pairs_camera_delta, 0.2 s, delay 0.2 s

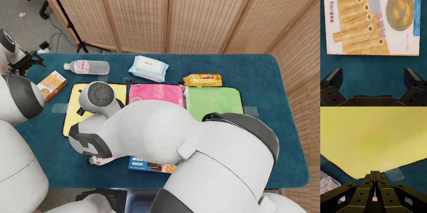R -314 -14 777, -47 6 88, -50 80 -32, 1. L -626 -166 917, 10 44 89, -63 72 -29, 85. Camera 850, 0 -37 -93

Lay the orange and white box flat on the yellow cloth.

R: position x=+0 y=+0 z=+0 grip=-1 | L: position x=+5 y=+11 z=+34 rotation rx=+0.1 ry=+0.1 rz=+0.4
